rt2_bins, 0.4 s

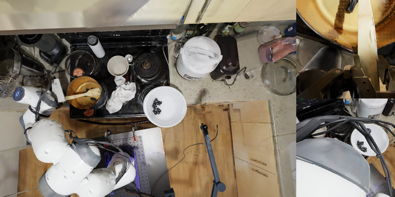R 492 279 158, 3 -11 -99, -99 -16 -1, 28. Camera 261 -240 1250, 12 -2 -99, -19 -98 0

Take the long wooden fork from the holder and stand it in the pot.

0 128 128 128 128 127 128 242
